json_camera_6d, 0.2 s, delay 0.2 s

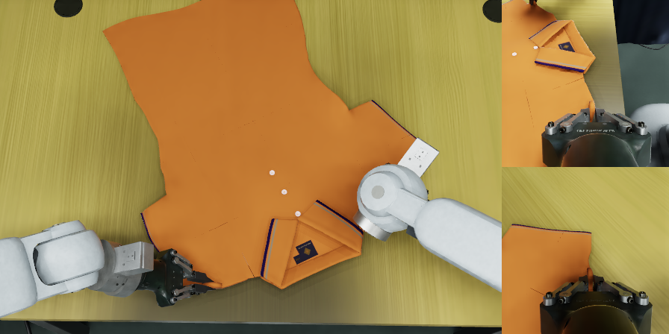R 287 29 1193, 31 -4 95, 78 58 -23, 9. L -69 207 1123, 65 26 71, 4 93 -37, 9. Camera 1142, 0 -36 -93
{"right": {"position": [0.287, 0.029, 1.193], "rotation": [0.546, -0.811, -0.212, 0.779, 0.584, -0.228], "gripper": 0.009}, "left": {"position": [-0.069, 0.207, 1.123], "rotation": [0.758, -0.268, -0.595, 0.038, 0.928, -0.370], "gripper": 0.009}}

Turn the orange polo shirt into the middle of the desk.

{"right": {"position": [0.260, 0.087, 1.169], "rotation": [0.729, -0.626, -0.277, 0.552, 0.777, -0.303], "gripper": 0.000}, "left": {"position": [-0.139, 0.149, 1.148], "rotation": [0.739, -0.043, -0.672, -0.270, 0.895, -0.354], "gripper": 0.000}}
